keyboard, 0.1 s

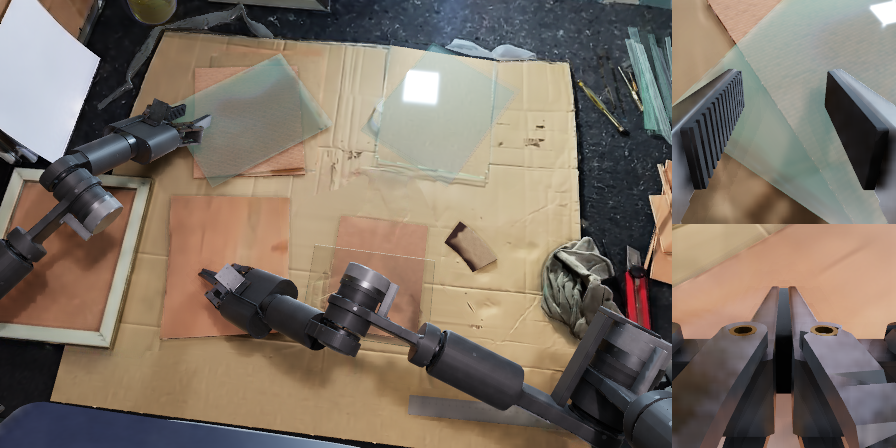R -204 945 366, -61 63 48, 62 0 79, 0. L -260 948 680, 35 60 72, 90 0 -44, 45. Camera 975, 0 90 44, 100 0 0

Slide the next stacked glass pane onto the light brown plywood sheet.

R> r1 s1 L> r1 z2
